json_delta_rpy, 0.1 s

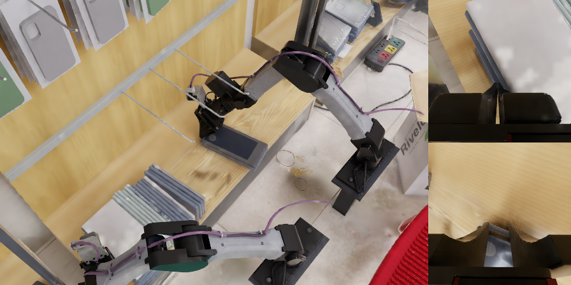R 485 0 36, 49 52 -70, 45 -84 -31, 33. L 383 500 64, 73 -49 -48, -45 -87 19, 0. Camera -104 596 1274, 36 -40 -84, -75 -67 0

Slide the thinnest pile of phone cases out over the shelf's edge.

{"right": {"position": {"x": -5.9, "y": -1.5, "z": 0.2}, "rotation": {"roll": 0.0, "pitch": 0.5, "yaw": 0.2}, "grip": 0.37}}
